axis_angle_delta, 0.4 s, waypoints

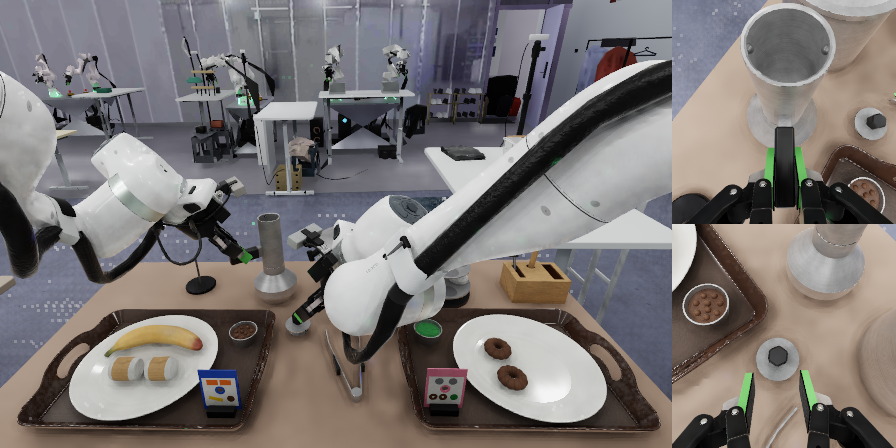R 492 57 77, 36 53 -77, 83 -56 0, 46. L 605 214 138, 32 -50 -80, -84 -54 0, 19. Camera -102 -24 555, 90 3 -43, 3 -100 -2

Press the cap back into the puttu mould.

right position: 1.9 2.5 -3.4; rotation: 0.15 0.40 -0.91 0.6; gripper: 4.6
left position: 0.0 0.0 0.0; rotation: -0.43 -0.83 -0.36 0.1; gripper: 0.0
